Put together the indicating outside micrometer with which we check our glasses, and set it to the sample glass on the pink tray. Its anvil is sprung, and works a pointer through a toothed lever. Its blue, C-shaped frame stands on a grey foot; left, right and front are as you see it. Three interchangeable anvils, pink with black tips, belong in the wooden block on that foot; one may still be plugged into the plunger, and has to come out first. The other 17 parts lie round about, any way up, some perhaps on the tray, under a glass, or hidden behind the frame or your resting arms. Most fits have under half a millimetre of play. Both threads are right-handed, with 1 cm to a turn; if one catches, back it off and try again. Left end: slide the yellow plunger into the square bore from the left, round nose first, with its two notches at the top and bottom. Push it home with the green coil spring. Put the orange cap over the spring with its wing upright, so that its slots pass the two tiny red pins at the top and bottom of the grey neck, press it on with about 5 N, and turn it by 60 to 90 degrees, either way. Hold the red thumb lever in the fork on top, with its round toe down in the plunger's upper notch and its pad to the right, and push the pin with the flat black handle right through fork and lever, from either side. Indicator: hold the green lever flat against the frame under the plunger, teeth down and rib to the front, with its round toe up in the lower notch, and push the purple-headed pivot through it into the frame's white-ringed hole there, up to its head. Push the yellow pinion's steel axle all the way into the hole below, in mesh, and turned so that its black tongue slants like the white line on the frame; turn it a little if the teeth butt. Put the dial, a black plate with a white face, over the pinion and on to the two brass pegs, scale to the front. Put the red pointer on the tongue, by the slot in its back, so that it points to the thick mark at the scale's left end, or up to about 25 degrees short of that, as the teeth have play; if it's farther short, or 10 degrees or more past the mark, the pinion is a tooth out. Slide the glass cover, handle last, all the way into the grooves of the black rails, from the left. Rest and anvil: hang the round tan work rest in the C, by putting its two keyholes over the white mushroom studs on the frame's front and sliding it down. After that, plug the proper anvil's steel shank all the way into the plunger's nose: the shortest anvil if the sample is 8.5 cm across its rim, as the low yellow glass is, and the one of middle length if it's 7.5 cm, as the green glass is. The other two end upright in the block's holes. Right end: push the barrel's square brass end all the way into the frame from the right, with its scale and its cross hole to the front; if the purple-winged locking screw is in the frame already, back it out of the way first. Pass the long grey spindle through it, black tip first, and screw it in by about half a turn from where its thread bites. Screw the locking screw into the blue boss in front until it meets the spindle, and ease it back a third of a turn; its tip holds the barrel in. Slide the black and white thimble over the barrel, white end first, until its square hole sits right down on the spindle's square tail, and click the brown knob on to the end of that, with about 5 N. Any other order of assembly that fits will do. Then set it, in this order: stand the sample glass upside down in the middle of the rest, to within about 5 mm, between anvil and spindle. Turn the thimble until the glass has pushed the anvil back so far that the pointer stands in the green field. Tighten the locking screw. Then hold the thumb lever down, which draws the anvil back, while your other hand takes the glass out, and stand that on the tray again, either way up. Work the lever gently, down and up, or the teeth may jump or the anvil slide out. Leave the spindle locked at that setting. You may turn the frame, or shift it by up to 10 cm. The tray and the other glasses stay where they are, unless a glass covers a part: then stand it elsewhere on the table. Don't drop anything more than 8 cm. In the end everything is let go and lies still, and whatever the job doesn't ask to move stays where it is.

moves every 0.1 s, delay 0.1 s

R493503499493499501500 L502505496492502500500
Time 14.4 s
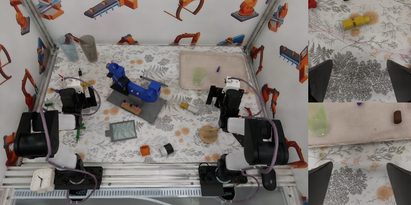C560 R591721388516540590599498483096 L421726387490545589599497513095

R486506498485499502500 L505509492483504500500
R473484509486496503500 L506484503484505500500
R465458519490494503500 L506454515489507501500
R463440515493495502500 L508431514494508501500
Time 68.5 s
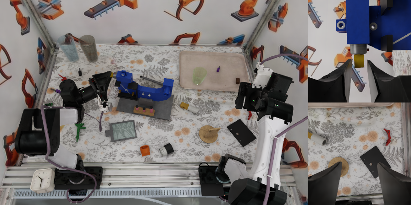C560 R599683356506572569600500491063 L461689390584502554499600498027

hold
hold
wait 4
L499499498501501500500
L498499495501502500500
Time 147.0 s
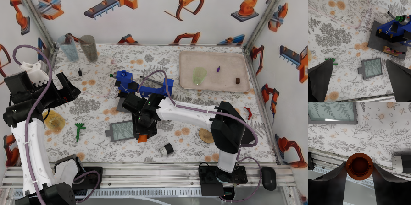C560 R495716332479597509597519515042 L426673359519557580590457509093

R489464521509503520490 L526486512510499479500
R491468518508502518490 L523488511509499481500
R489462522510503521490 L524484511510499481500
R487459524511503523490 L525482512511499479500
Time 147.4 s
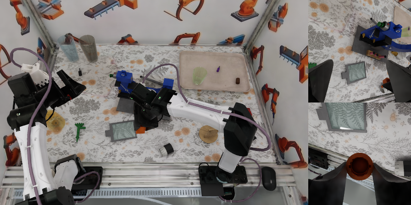C560 R494707339464592517593534512042 L433669361527546584580440507093

R488464520510503520490 L522485511510499482500
R487459522511503522490 L522483511511498480500
R486455524512503524490 L523481512512498479500
R488460521510503522490 L520483511511498482500
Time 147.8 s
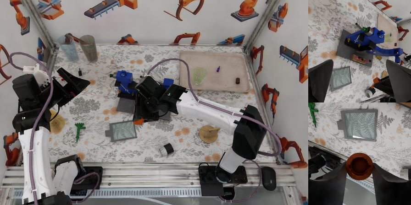C560 R492700345453585524588545511042 L438667363533537587569428504093

R487454523511504523490 L521480511512498481500
R486451524512504525490 L520477512513497479500
R487455520511503523490 L517480510512496481500
R488451523512504525490 L515479511512495480500
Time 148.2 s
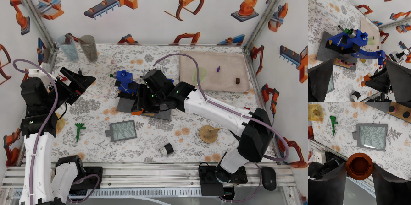C560 R491691351442575532581558512042 L445664364539525589556417499093

R487446525513504527490 L516476512513494479500
R488450521511504524490 L513478511512495481500
R488445522512504526490 L514477510513495480500
R487441523513504528490 L515475510514494478500
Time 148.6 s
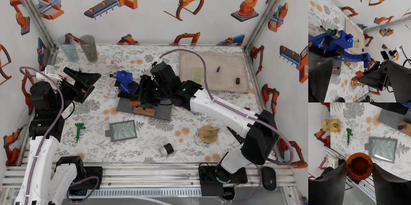C560 R489683359432561541570570513042 L452661367541511590539408493093

R489445520512504525490 L514478507513495480500
R491441521513505527490 L514476507513495478500
R491436522514505528490 L513473508514494476500
R493441518513504526490 L512476507513494479500
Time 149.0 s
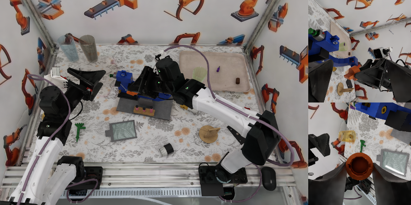C560 R487675366426548547561578515042 L458659368543499590525404487093

R494437520515504527490 L512475506513494477500
R494435520515504528490 L510474508513493475500
R495441516514503525490 L507477506512494478500
R496440518514504526490 L506476505512494476500
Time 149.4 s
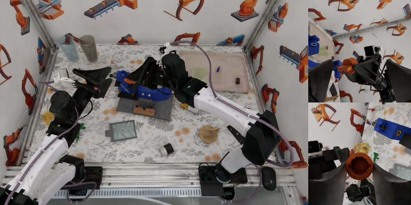C560 R485664374422528555545587520042 L467656370541485590507402480093

R496443518513504526490 L505474503513494475500
R496448518512504525490 L506473499513495476500
R496462514509503519490 L506479499511496478500
R497473508507502513490 L504482498509496481500
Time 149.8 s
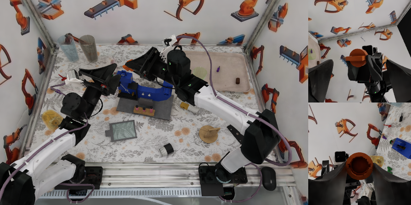C560 R484654379421511560532591525042 L472653372536473589493404474093

R499478504506501510490 L505488498507497484500
R500480504505501509490 L503492497505498486500
R500481504505501509490 L501494497504498487500
R500483503504501508490 L500495496504499488500
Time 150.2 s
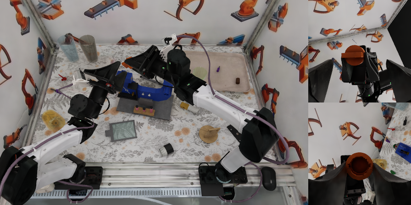C560 R484653380421509560531592526042 L476652373534468589485405471093

R499483502504501508490 L501497496503499489500
R499483502505501507490 L502498496503499490500
R500483503505501507490 L502499495502499490500
R500483502505501507490 L499498495502499491500
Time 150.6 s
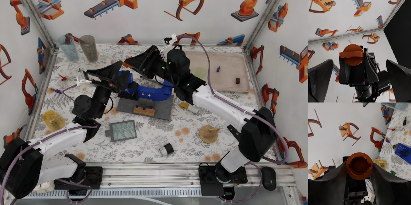C560 R484654380421510560530592525042 L478652374532466588481406470093

R500482502505501507490 L496496495502499492500
R500481502505501508490 L494496495502499493500
R500481502505501508490 L495498495502499494500
R500481502505501508490 L496499495501499494500
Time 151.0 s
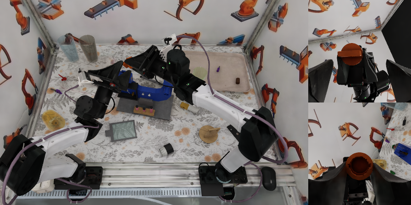C560 R484654381421509560530592525042 L479652374531464588479407470093

R500483501505501507490 L496500495501499495500
R500487501504500505490 L496500495501499496500
R500492500503500504490 L497500497501500497500
R500496500 L498499498
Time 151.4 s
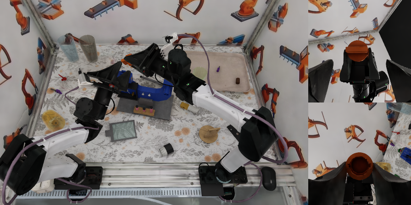C560 R483650381421503561526592529042 L478652373529462588476408469093

hold
hold
L501502500
R500502499 L501502501
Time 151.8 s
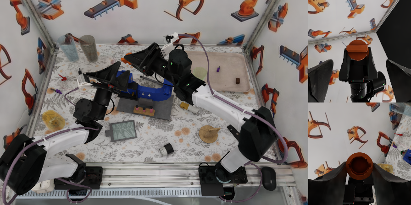C560 R483649381421501561524592530042 L477651373528461587474409468093

R500502499 L501502500
L501502500
hold
hold
